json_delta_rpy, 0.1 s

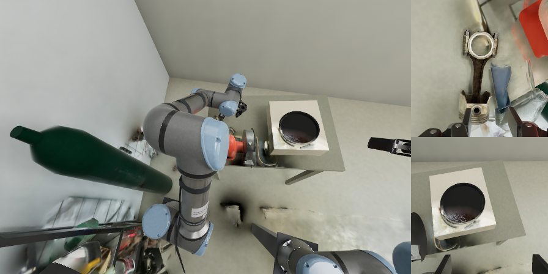R 370 -338 605, 47 0 -88, 0 -100 0, 87. L 621 176 171, -8 24 -97, -94 29 15, 45. Camera 114 26 1060, 35 23 -91, 27 -95 -13

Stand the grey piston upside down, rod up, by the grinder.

{"left": {"position": {"x": 1.2, "y": -0.6, "z": -3.6}, "rotation": {"roll": 0.2, "pitch": 0.2, "yaw": -0.6}}}
